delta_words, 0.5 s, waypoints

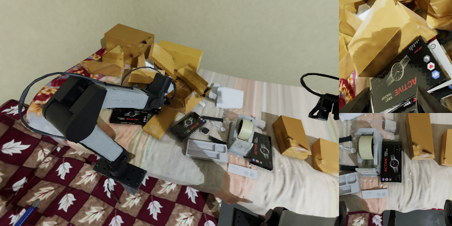R 458 343 266, 16 88 45, 93 2 -37, 98. L -74 525 575, -15 51 85, 59 73 -34, 47. Camera 755, 1 77 64, 100 -1 0

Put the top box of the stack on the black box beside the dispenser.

L right 31 down 82 near 27 tipaway 12 cw 4 tipleft 34 close 1
